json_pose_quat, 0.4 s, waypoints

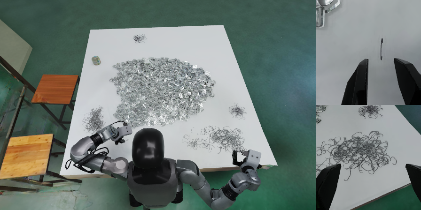R 81 -442 167, 78 -25 -58, -34 -94 -4, 82. L 214 182 37, 7 -25 -97, -95 -32 1, 31. Camera -121 -19 1038, 49 -1 -87, -2 -100 0
{"right": {"position": [0.081, -0.442, 0.167], "rotation": [0.060, 0.873, -0.163, 0.456], "gripper": 0.082}, "left": {"position": [0.214, 0.182, 0.037], "rotation": [0.081, 0.806, -0.577, 0.101], "gripper": 0.031}}

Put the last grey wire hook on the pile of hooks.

{"left": {"position": [0.211, 0.180, 0.032], "rotation": [0.082, 0.803, -0.581, 0.100], "gripper": 0.030}}
